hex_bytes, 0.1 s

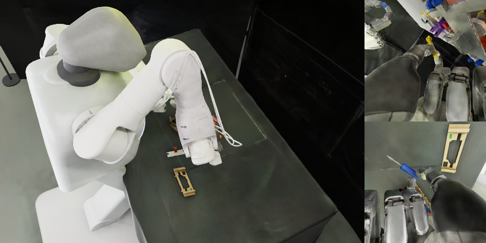R 105 1120 681, 22 97 -15, -42 -5 -91, 9, tips -44 -87 193, -42 -102 193, -27 -77 97, -8 -80 92, 11 -86 81. L 74 1106 889, 63 59 -51, 64 -2 77, 8, tips -43 85 191, -44 101 190, -27 78 98, -5 79 94, 13 85 84. Camera 1223, 1 80 61, 100 -1 0

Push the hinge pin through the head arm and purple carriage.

7B87A77DC81E816680FFF8008008008008008008008008008008008008008008008047FD802800800800FFF800800800800800800800800800800800800800800800
